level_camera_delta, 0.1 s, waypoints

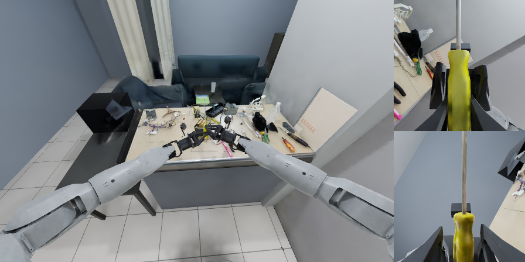R 51 484 515, -91 -23 34, -3 87 50, 42. L 45 503 486, 90 -19 39, 3 -87 -49, 22. Base. Head -3 45. Camera 704, 0 70 71, 100 0 0

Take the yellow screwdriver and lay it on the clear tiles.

R506499496499500500499 L494500497501499500478 B500500500 E500497
